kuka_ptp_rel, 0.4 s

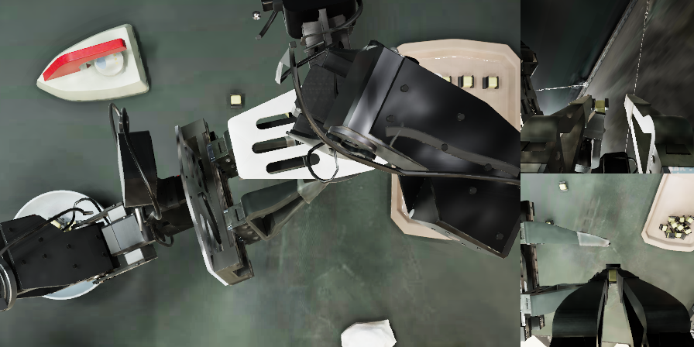R joints -25 24 -39 -1 104 52, 206 -52 270, 0 0 -100, 20 -98 0, 12. L joints 21 18 34 1 -66 -28, 200 -40 241, 35 -90 27, 86 20 -47, 42. Camera 145 7 861, 7 0 -100, -1 -100 0

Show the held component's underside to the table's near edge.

R: PTP_REL {A1 -0.03, A2 0.17, A3 -0.27, A4 -0.05, A5 0.22, A6 0.02}
R: GRIP(0.0)
L: PTP_REL {A1 0.06, A2 0.37, A3 -0.75, A4 0.06, A5 0.41, A6 -0.04}
L: GRIP(42.8)
